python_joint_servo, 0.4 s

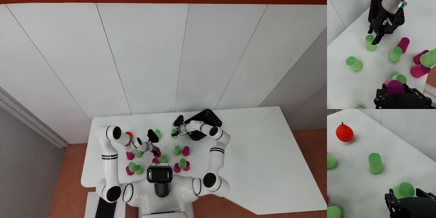R joints 75 80 -6 55 154 -22 130, 483 -119 100, 31 38 -87, 76 -65 -1, 61. L joints -115 -71 24 -111 -31 7 77, 307 34 186, 21 -33 -92, -85 -53 0, 45. Camera -153 -14 1431, 54 -2 -84, -6 -100 -2
right.servo_j([1.311, 1.403, -0.107, 0.957, 2.694, -0.393, 2.261])
right.gripper.move(0.061)
left.servo_j([-2.004, -1.245, 0.426, -1.941, -0.545, 0.128, 1.342])
left.gripper.move(0.045)

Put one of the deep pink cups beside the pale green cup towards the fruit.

right.servo_j([1.405, 1.181, -0.199, 1.319, 2.689, -0.251, 2.343])
right.gripper.move(0.062)
left.servo_j([-1.975, -1.261, 0.559, -1.703, -0.557, -0.096, 1.338])
left.gripper.move(0.034)
